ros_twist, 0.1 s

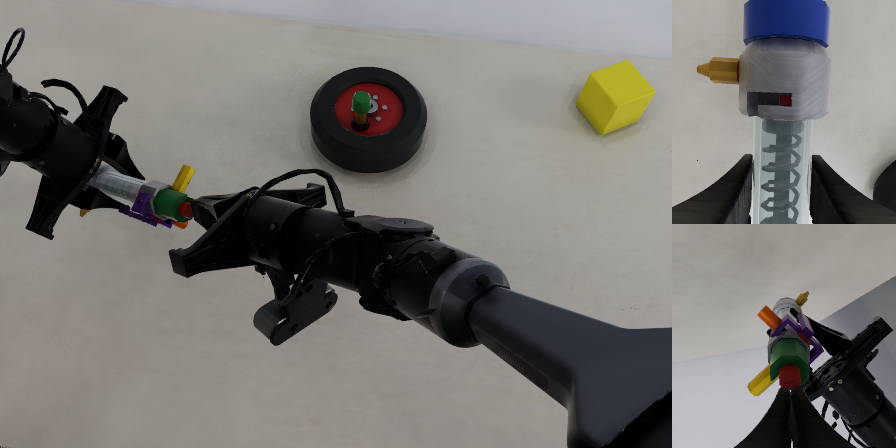R 308 104 172, 39 79 -48, -72 58 38, 0. L 366 226 97, 17 -34 -92, 92 -28 27, 30. Camera 10 -61 722, 48 7 -87, 14 -99 0

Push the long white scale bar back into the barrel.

right_twist: {linear: {x: 0.085, y: -0.014, z: 0.113}, angular: {x: 0.32, y: 0.25, z: -0.53}}
right_gripper: {position: 0.000}
left_twist: {linear: {x: -0.003, y: -0.001, z: -0.004}, angular: {x: -0.03, y: 0.07, z: -0.09}}
left_gripper: {position: 0.000}
